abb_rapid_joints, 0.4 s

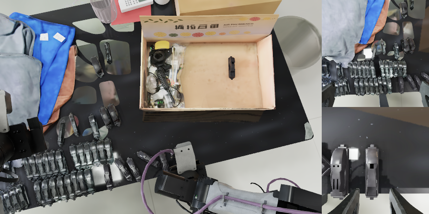R joints 62 80 21 -16 25 55, 163 -78 58, 48 1 -88, 5 -100 2, 32. L joints 13 75 92 -78 6 11, 282 275 364, 48 -1 -88, 1 -100 1, 90. Camera 96 5 1005, 27 -6 -96, -21 -98 0
T_ROB_R: MoveAbsJ [61.6,79.8,20.9,-16.0,25.1,55.0], vmax, fine, tool0;
T_ROB_R: g_MoveTo 32.3;
T_ROB_L: MoveAbsJ [12.8,75.4,91.7,-78.2,6.5,10.6], vmax, fine, tool0;
T_ROB_L: g_MoveTo 89.6;

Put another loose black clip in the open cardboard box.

T_ROB_R: MoveAbsJ [59.9,91.8,18.6,-0.3,24.9,53.6], vmax, fine, tool0;
T_ROB_R: g_MoveTo 32.6;
